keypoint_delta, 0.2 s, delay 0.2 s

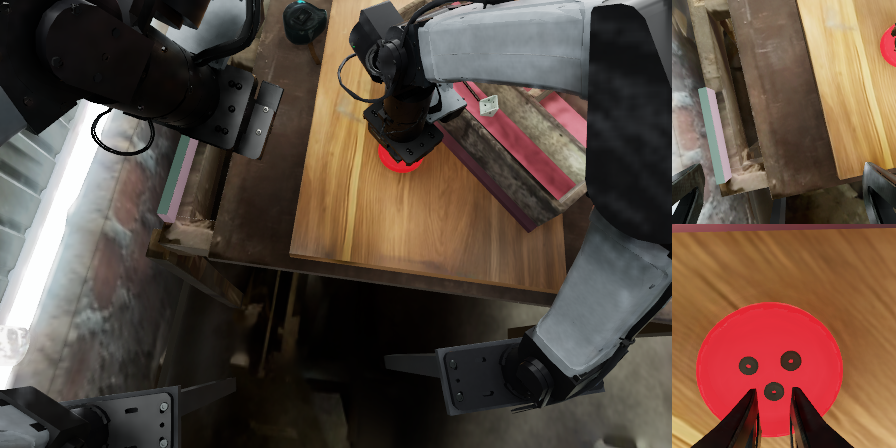R 135 549 313, 14 99 9, 61 -1 -79, 19. L -94 358 244, 14 89 42, 94 2 -33, 91. Camera 598, 6 95 32, 100 -6 0

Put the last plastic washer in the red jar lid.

R501456497498501503503500496 L500500500
